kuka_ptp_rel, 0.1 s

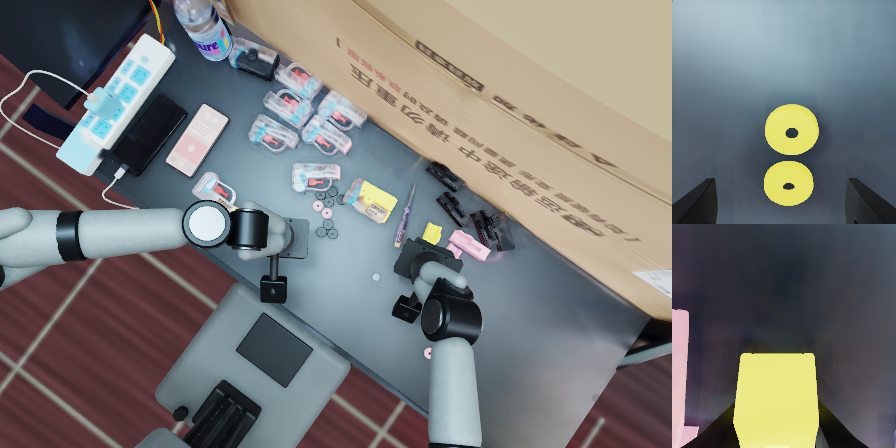R joints -51 25 -63 -65 -96 -42 -22, 548 -120 22, 38 9 -92, -23 97 0, 22. L joints -41 45 -61 -103 -40 -9 -74, 403 104 31, -3 -2 -100, -55 84 0, 47. Camera 441 -2 834, 6 6 -100, 59 -81 -1

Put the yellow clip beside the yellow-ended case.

R: PTP_REL {A1 -1.11, A2 1.09, A3 -0.32, A4 -1.83, A5 2.03, A6 -0.60, A7 -1.27}
R: GRIP(12.8)
L: PTP_REL {A1 -0.26, A2 -0.46, A3 1.89, A4 -0.16, A5 4.77, A6 5.84, A7 -2.17}
L: GRIP(47.3)
